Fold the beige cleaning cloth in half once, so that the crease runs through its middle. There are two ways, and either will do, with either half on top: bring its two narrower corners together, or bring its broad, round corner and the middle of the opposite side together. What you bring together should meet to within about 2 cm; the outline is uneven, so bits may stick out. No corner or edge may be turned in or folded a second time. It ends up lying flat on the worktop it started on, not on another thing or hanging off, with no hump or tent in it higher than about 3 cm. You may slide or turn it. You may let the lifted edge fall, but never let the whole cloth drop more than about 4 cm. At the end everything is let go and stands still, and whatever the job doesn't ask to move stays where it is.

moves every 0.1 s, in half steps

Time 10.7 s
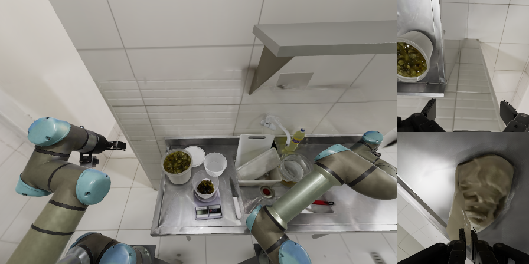C546 R777720399557581517432533566009 L403634354499587550400500496087

R484534517493490496492
R488524511495494497492
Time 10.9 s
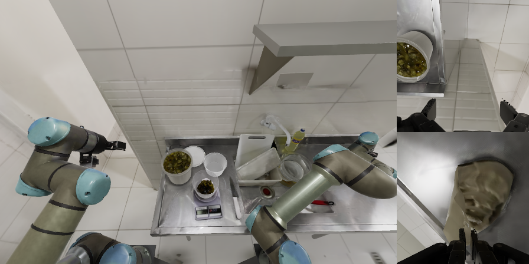C546 R776722400557580518431535564009 L403634354499587550400500496087

R490526509495494497492
R492530508495494497492
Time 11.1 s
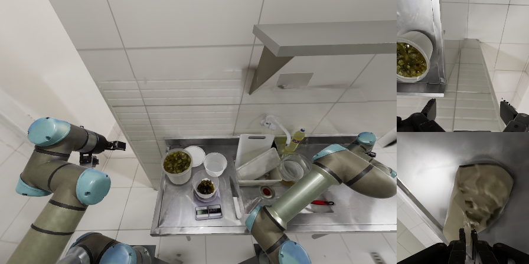C546 R775723401558580517431537562009 L403634354499587550400500496087

R490534509495492497492
R491534506495492497492
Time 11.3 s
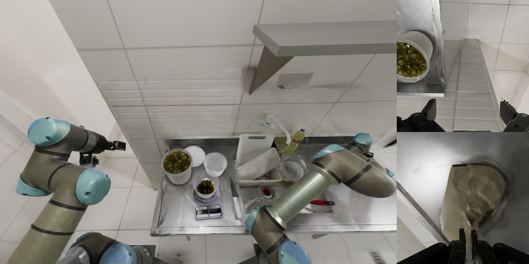C546 R775726402559579518430539559009 L403634354499587550400500496087

R493534506495492497492
R493532506495492497492
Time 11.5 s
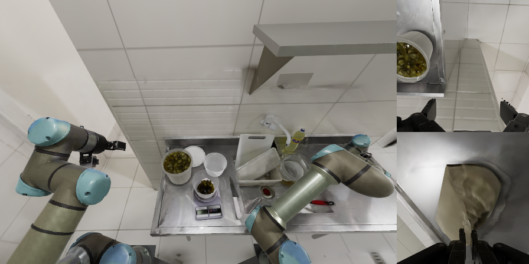C546 R774728403559579518429541557009 L403634354499587550400500496087

R497528503496494499492
R498518500498498499514
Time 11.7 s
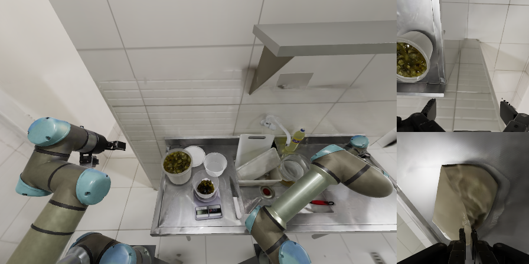C546 R774730403559578518428542555009 L403634354499587550400500496087

R498512500498500500511
R498504500500500500525
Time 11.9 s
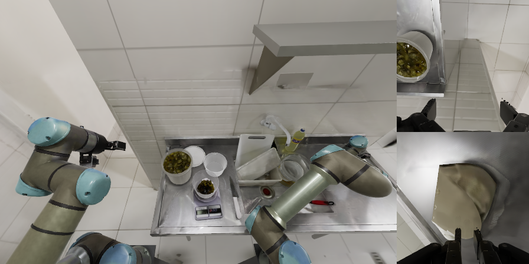C546 R774730403560578518428543555021 L403634354499587550400500496087

R498506499500500502514
R498500499500500500523
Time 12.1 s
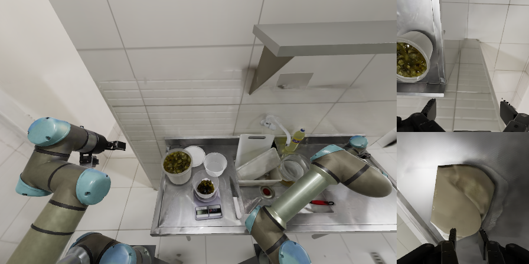C546 R773731403559578518428542555034 L403634354499587550400500496087

R500494498500500500511
R495478497500500500523
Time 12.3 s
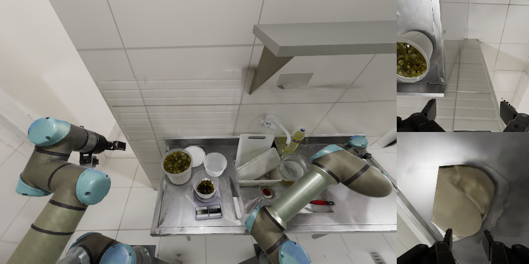C546 R773730403560578518428542555045 L403634354499587550400500496087

R489464497500500500513
R482444494500500500526
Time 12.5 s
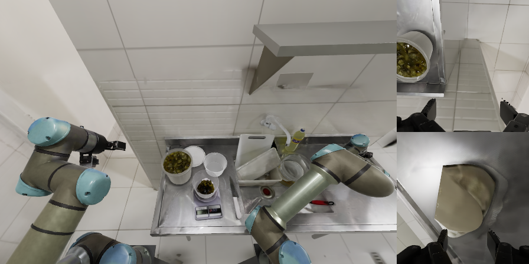C546 R772726402560578518428543554058 L403634354499587550400500496087

R478434493500500500515
R480432493500500502529
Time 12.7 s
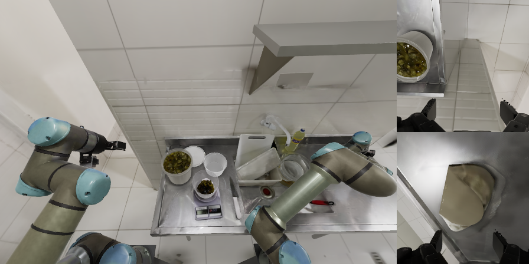C546 R770720402560578518428543554073 L403634354499587550400500496087

R480438495500500502516
R489464497500500500514
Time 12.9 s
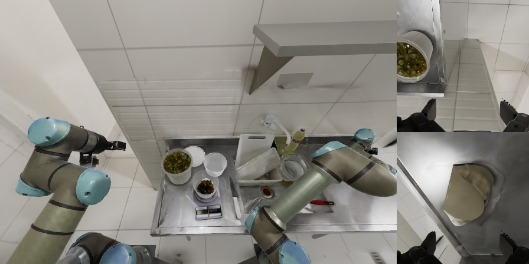C546 R769715401559579518427542554087 L403634354499587550400500496087

R494486500
hold
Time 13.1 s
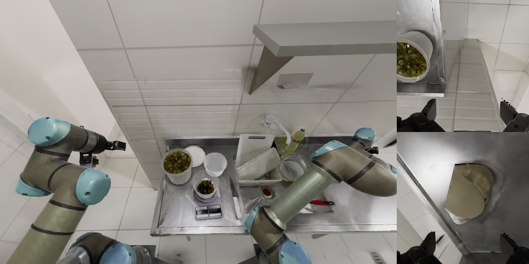C546 R768713401560578518428543554088 L403634354499587550400500496087

hold
hold
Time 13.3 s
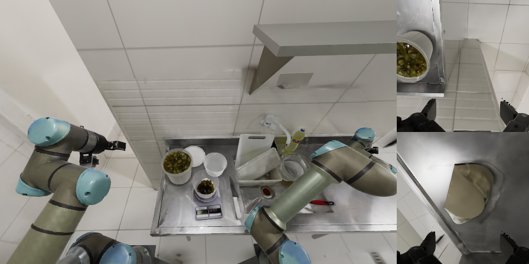C546 R768713401560578518428543554088 L403634354499587550400500496087

hold
hold
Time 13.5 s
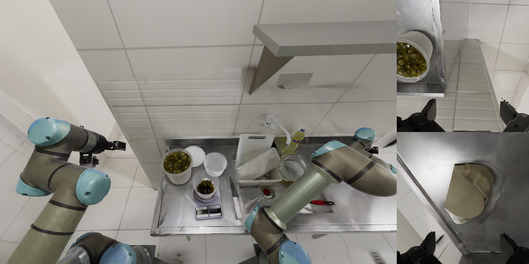C546 R768713401560578518428543554088 L403634354499587550400500496087

hold
hold
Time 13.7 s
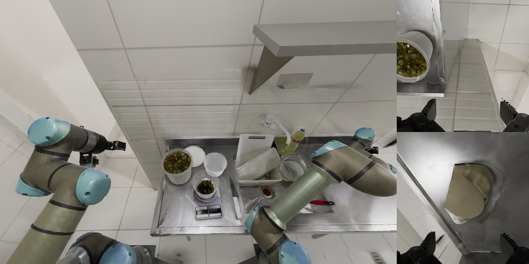C546 R768713401560578518428543554088 L403634354499587550400500496087

hold
hold
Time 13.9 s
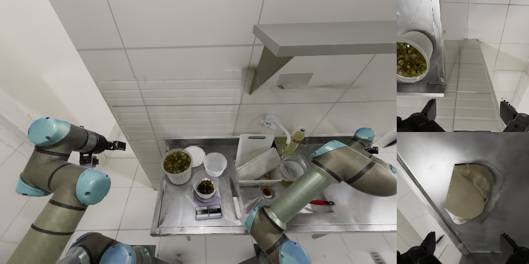C546 R768713401560578518428543554088 L403634354499587550400500496087

hold
hold
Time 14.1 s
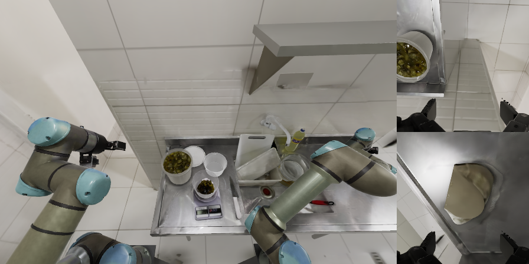C546 R768713401560578518428543554088 L403634354499587550400500496087

hold
hold
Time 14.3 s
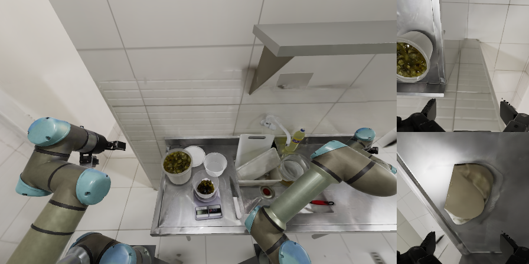C546 R768713401560578518428543554088 L403634354499587550400500496087

done
